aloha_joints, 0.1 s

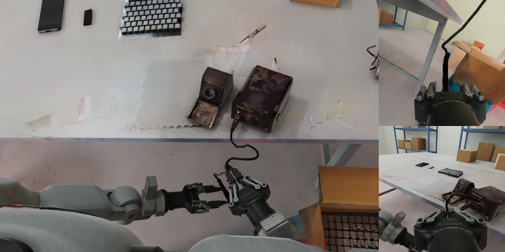R joints -80 -2 -36 130 31 30 36, 282 -207 109, 80 46 -38, 52 -85 7, 5. L joints 42 -73 67 -54 -62 -25 19, 295 -190 -176, 21 -93 -31, -86 -32 39, 50. Camera 8 -219 856, 45 13 -88, 6 -99 -11
[0.726, -1.275, 1.173, -0.950, -1.075, -0.428, 0.333, 0.49, -1.390, -0.032, -0.626, 2.268, 0.547, 0.517, 0.624, 0.05]

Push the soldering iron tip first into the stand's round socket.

[0.726, -1.307, 1.168, -0.909, -1.084, -0.425, 0.346, 0.47, -1.390, -0.032, -0.626, 2.268, 0.547, 0.517, 0.624, 0.00]
